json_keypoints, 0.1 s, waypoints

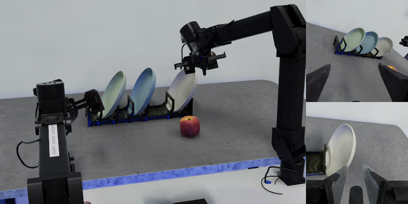R 438 -190 206, 79 -25 -56, -18 -97 19, 28. L 221 237 183, 91 -37 -16, -29 -88 39, 90. Camera -813 271 558, 92 -22 -34, -23 -97 0
{"right": {"points": [343.8, -159.2, 273.5, 442.4, -166.8, 201.6, 434.1, -212.7, 210.7]}, "left": {"points": [111.6, 282.0, 202.6, 205.3, 188.9, 204.6, 237.3, 285.4, 162.1]}}

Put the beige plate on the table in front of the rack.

{"right": {"points": [388.9, -140.0, 269.9, 479.4, -167.1, 192.3, 468.7, -209.2, 208.3]}}
